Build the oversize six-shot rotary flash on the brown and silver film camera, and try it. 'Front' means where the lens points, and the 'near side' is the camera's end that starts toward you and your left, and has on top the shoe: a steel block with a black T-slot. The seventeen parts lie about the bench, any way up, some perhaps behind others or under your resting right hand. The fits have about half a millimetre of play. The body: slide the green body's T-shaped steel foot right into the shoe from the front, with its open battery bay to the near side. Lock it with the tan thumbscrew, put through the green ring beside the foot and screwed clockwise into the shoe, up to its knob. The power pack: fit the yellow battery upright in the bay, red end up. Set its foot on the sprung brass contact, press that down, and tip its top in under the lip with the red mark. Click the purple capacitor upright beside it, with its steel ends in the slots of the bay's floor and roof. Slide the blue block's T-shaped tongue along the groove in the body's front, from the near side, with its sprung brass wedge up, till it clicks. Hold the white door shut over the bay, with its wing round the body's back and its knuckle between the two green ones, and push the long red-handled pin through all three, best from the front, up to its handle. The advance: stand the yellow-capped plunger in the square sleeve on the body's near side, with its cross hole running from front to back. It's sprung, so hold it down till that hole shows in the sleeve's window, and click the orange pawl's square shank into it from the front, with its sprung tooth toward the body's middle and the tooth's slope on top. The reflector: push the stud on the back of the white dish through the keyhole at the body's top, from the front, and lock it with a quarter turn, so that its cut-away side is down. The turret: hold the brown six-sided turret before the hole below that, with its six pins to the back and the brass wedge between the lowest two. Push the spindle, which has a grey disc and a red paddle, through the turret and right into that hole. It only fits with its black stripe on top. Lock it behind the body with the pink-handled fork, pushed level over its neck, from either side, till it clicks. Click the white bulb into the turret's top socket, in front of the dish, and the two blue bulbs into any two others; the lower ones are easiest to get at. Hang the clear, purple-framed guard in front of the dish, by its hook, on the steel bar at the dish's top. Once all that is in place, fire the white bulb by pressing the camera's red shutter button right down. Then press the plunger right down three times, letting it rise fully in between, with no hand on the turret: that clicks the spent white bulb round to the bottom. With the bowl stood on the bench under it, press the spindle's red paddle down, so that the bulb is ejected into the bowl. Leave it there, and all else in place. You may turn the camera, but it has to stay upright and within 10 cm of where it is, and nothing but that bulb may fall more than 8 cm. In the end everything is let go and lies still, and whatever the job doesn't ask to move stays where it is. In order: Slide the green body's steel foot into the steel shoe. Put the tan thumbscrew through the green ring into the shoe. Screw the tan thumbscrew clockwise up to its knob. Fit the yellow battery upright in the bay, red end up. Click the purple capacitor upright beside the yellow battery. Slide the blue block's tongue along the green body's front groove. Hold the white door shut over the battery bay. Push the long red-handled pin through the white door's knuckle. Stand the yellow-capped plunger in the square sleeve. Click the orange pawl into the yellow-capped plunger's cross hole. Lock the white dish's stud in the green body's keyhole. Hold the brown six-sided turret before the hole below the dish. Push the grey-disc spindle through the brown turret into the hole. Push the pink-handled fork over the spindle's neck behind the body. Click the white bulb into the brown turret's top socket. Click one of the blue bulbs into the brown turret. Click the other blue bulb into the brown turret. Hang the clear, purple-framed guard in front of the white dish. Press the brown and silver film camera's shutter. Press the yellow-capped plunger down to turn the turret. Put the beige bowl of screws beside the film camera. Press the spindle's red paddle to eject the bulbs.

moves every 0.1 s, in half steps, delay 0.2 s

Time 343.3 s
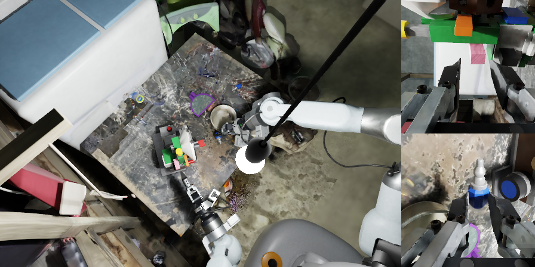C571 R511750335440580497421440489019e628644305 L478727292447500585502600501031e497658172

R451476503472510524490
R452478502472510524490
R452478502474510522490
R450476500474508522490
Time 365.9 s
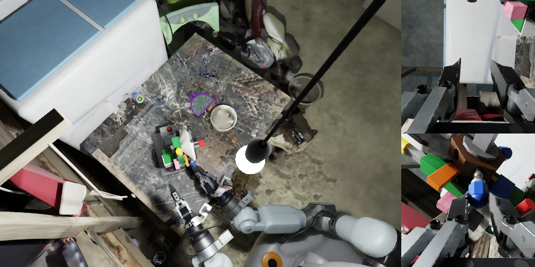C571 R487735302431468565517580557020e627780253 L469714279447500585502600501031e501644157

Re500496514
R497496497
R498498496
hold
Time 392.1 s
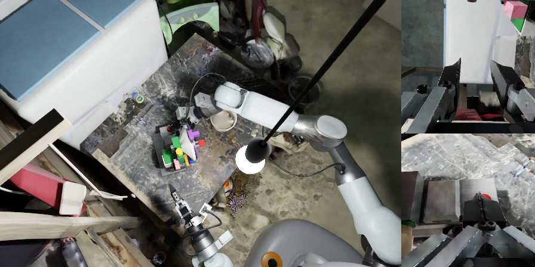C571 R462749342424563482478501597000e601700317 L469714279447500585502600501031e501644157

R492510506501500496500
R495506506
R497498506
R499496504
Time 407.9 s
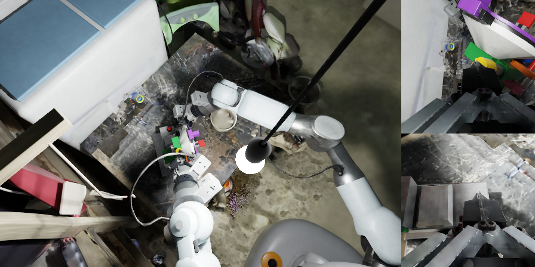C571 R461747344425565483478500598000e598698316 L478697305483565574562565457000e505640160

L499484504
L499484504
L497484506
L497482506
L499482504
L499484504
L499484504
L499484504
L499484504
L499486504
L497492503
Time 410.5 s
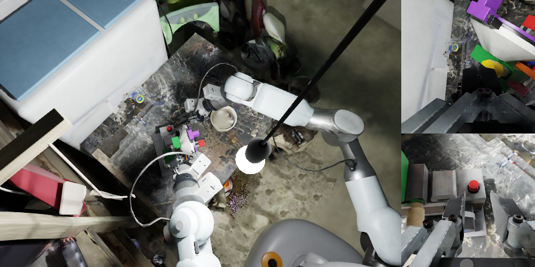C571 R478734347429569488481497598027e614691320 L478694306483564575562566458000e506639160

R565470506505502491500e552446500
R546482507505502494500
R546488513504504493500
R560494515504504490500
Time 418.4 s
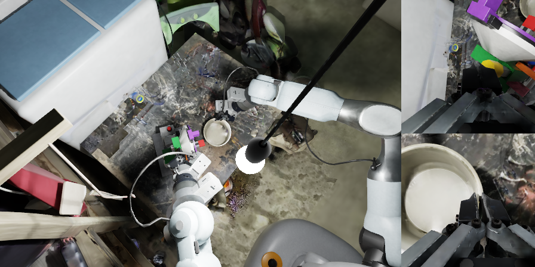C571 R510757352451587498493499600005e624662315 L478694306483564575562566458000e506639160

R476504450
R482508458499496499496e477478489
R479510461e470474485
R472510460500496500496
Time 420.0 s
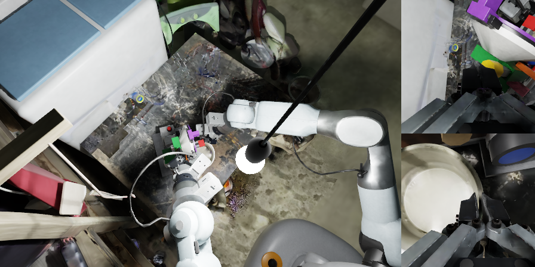C571 R492762332451587494489501599005e605655309 L478694306483564575562566458000e506639160

R493504502
R497504503e490494493
R500504503e490494493
R502504504
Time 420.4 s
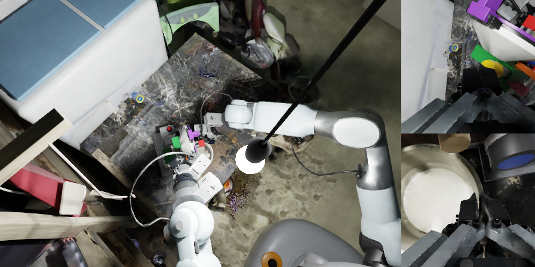C571 R490763332451587494489501599005e603655308 L478694306483564575562566458000e506639160

R502502504
R501502501
R501504501
R500504503
R500504503
R501504501
R503504503
R501504501
R500504503
R502510504
R502516504501498499496
R502516504
R503518503
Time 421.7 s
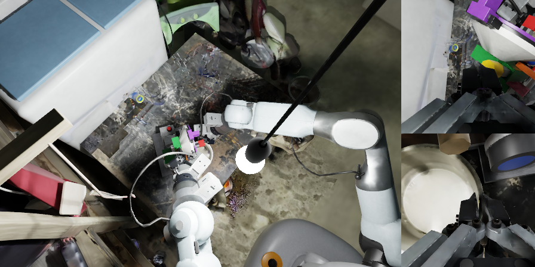C571 R490763332450587494489500599005e602654307 L478694306483564575562566458000e506639160

R503522503
R504520501
R504516501e490498496
R506514500e491496495
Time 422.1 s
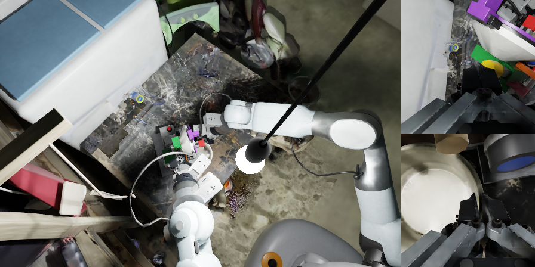C571 R490764333450587494488500599006e601655307 L478694306483564575562566458000e506639160

R506512500
R506510500
R506510500
R506510500
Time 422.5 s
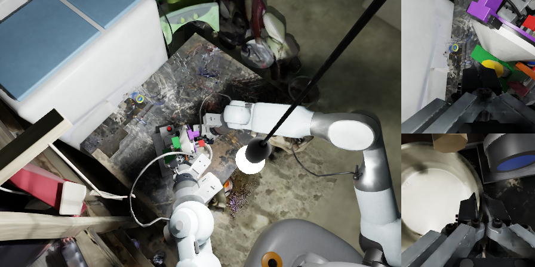C571 R490765333450587494488500599006e600655307 L478694306483564575562566458000e506639160

R506510500
R504508498
R504508498
R503506497
R503504497
R501504499
R501504499
R501504499
R501504499
R501504499
R501504499
R501504499
R501504499
R501504499500500500517
R501504499500500500517
R501502499500500500514
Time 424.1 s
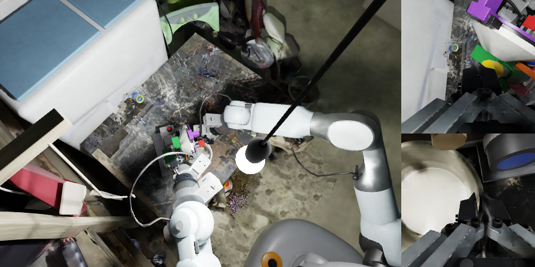C571 R490766333451587494488500599007e600655307 L478694306483564575562566458000e506639160

R496490504500500503506
R495488506
R495488506
R493488504
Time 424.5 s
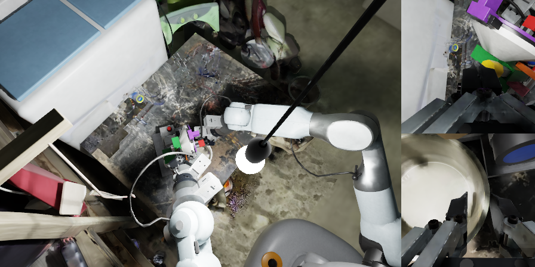C571 R491767332452587494488501599021e600655307 L478694306483564575562566458000e506639160

R495488506
R495488506
R493490504
R493490504
R493488504
R493488504
R493488504
R493488504
R495488506
R496490504
R496492504
R494494503
R494494503
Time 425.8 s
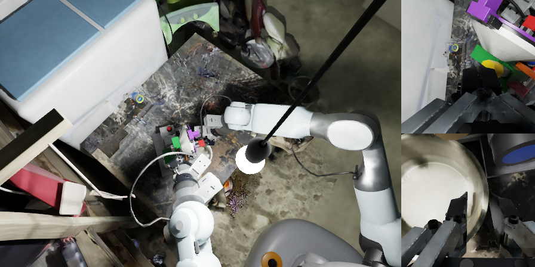C571 R491767332451587494488500599022e600655307 L478694306483564575562566458000e506639160

R494492503
R497494503
R497494503
R496494502
R496494502
R496494502
R497494503
R497496503
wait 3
R513476501
R527452503
R531440499
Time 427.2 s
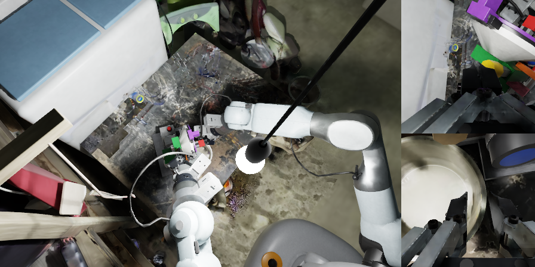C571 R492763333450587494488500599022e603653307 L478694306483564575562566458000e506639160

R525444491
R526434478499498501478
R529418475499498504479
R533408473499498504486
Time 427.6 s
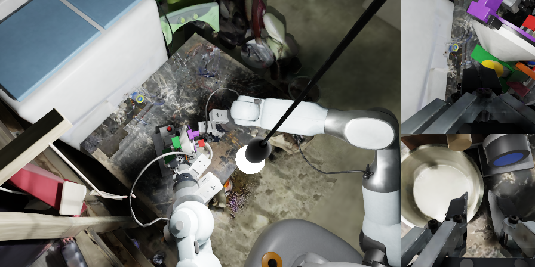C571 R496752331450586494488500599015e610647305 L478694306483564575562566458000e506639160

R532406469500496503500
R530408468500496503500
R529408469499498504500
R526408469497498506500e545452460
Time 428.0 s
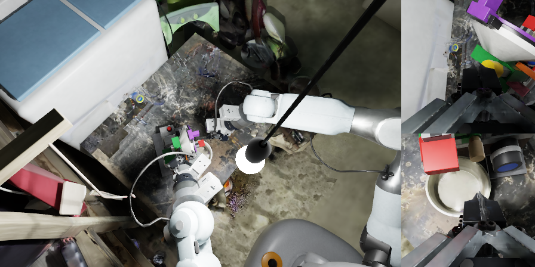C571 R501733326447585492486500599000e621639301 L478694306483564575562566458000e506639160

R522404468499496507500e540452455
R499432475502492510500
R477462478499492513500
R470508488497494509500e479500499
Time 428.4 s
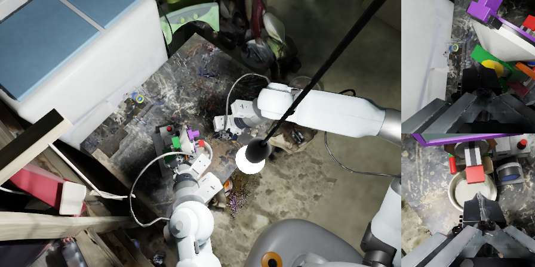C571 R503714319441580490482500598000e628632296 L478694306483564575562566458000e506639160

R473530499497496506500e466500501
R482540508
R488532507500498500500
R489524503
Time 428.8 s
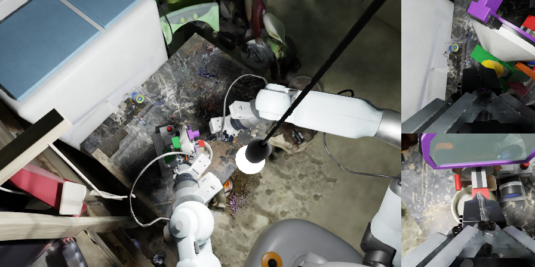C571 R498718319439578487479500598000e625632296 L478694306483564575562566458000e506639160

R492520503
R493518502
R493516502499500501500
R494516500
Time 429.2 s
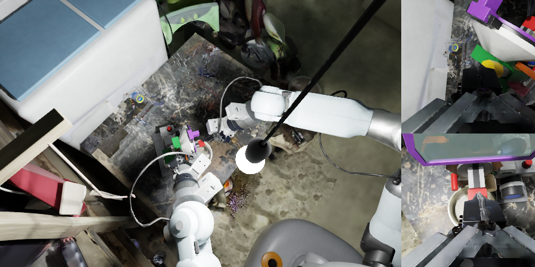C571 R497721319438578486478500598000e623633297 L478694306483564575562566458000e506639160

R496518502e487500499
R496514502e489500498
R500512503
R500506503
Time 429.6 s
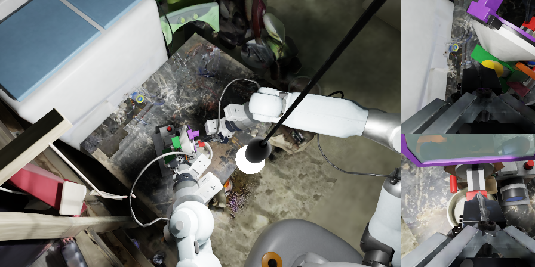C571 R495724319438577486478500598000e621634297 L478694306483564575562566458000e506639160

hold
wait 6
R500508500
R500514500
R501516499
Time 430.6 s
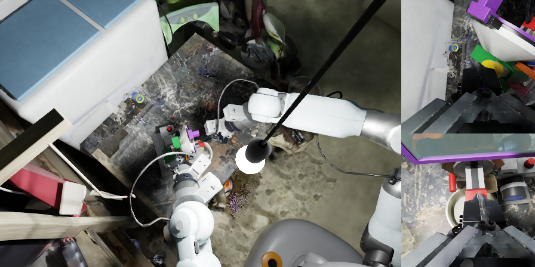C571 R495724320438577486478500598000e621634298 L478694306483564575562566458000e506639160

R503518497499498501500
R504520496
R505522494
R505516494
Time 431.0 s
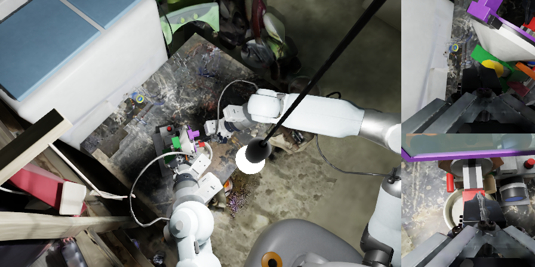C571 R495727320437576486478500598000e620635298 L478694306483564575562566458000e506639160

R504510496
R503506497
R503506497
R501504499
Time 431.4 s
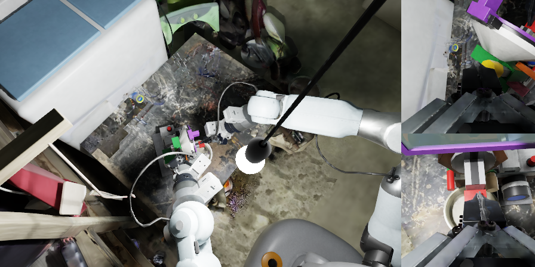C571 R495728319437576486478500597000e620636299 L478694306483564575562566458000e506639160

R501504499
R503504500
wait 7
R501482499
R501460499
R497464500
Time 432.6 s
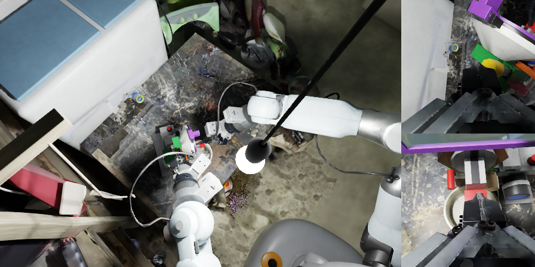C571 R496728319438577485477501597000e621635299 L478694306483564575562566458000e506639160

R493478504
R496492502
R497492500
R497492500
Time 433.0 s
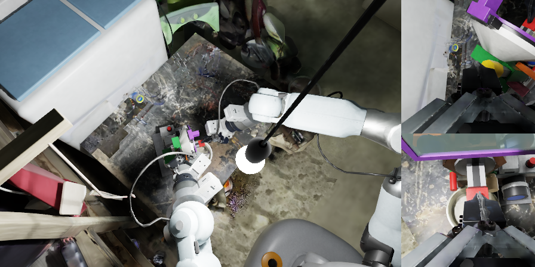C571 R496725319438577485477501597000e622634298 L478694306483564575562566458000e506639159

R497494500
R496492502
R497492500
R497492500
R497494500
R497492500
R497492500
R497492500
R503472503 L505482477
R511450505 L510462454
R522440509 L512448443500500500540
R532442513 L518452446500502500540
R527458512501502501540 L513474468500502500540
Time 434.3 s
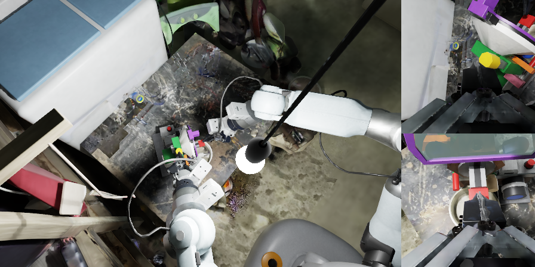C571 R498718319438577485477501597000e624633296 L479688299483564575562566458005e507637154

R517474505501500501540 L507492490500500500527
R511484500500500500540 L504504498499500499513
R510486501500500500526 L503502500500500500506
R509484503500500500513 Le509490503
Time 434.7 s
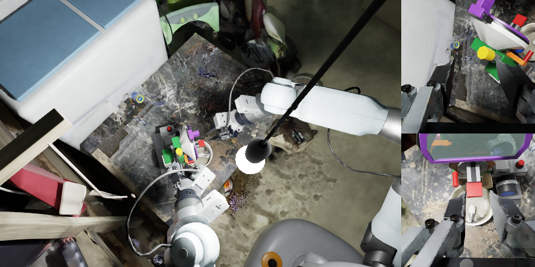C571 R503712321438577486478500598037e629631295 L480685295483564575562566457048e508635149

R509486503500500500506e501484484 Le511490502
R509484503e501482482
R504486504
R500490503
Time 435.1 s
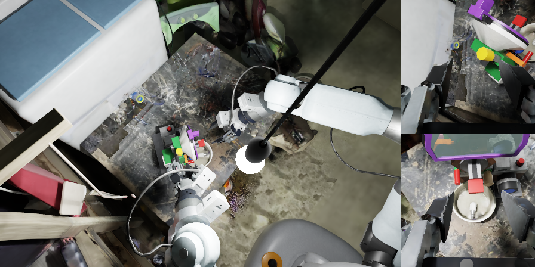C571 R505710321438577485478501597050e630630293 L481685295483564575562566458050e509634149

R499494501
R497494500
R497494500
R497496500
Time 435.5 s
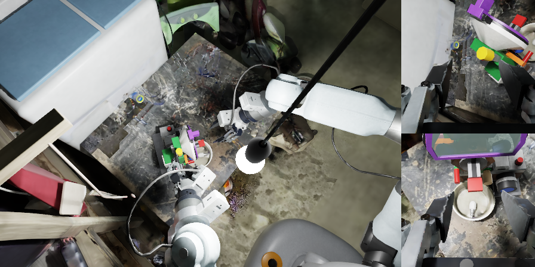C571 R505710321438577485478501597050e630629292 L481685295483564575562566458050e509634149

R497496500
R499496501
R499496501
hold
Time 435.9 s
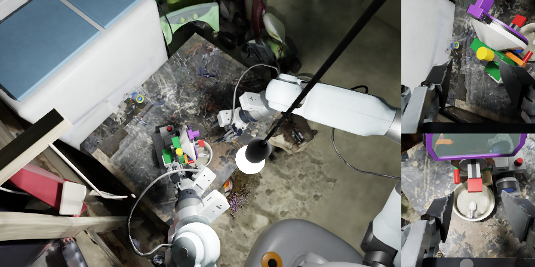C571 R505710321438577485478501597050e630629292 L481685295483564575562566458050e509634149

hold
hold
hold
hold
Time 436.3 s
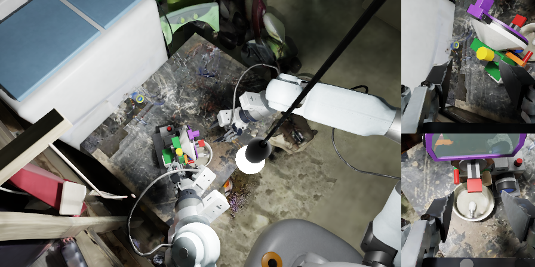C571 R505710321438577485478500597050e630629292 L481685295483564575562566458050e509634149

hold
hold
hold
hold
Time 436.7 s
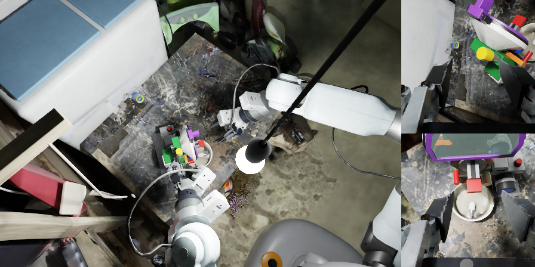C571 R505709321438577486478500597050e630629292 L481685295483564575562566458050e509634149

done
